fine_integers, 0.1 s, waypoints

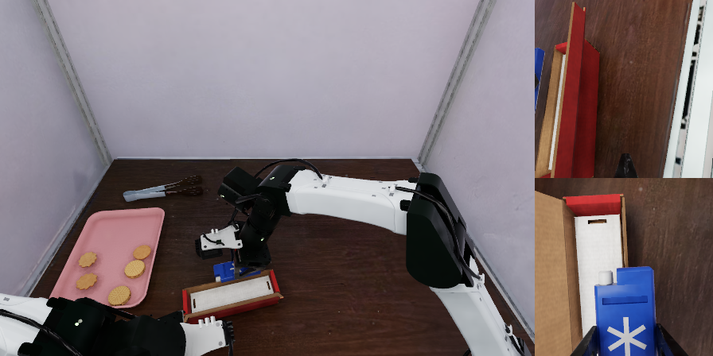R 224 62 93, -9 39 -92, 97 23 0, 44. L 67 106 91, 42 -55 -72, -91 -23 -35, 0. Camera -161 -2 665, 77 0 -64, 0 -100 0
22373,6239,9323,-17324,-21967,-3616,4402,6703,10557,9137,20864,-18500,10935,0

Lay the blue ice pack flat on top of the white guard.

21180,9619,9625,-17048,-22060,-3695,4116,6709,10501,9224,20878,-18522,10971,0
